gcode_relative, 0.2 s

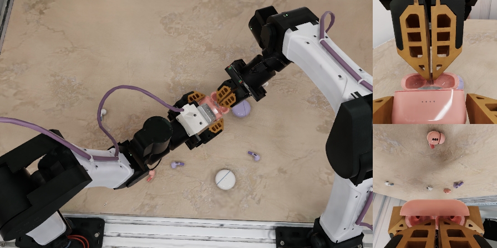R 305 -63 116, -36 61 -70, -77 -62 -15, 0. L 288 -35 99, 65 -73 -23, -76 -62 -17, 60. Camera 18 16 802, 31 0 -95, 4 -100 1

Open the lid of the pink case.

T2 G91 G1 X-2.2 Y1.9 Z2.0 A-0.2 B-0.1 C-0.9 S53.8
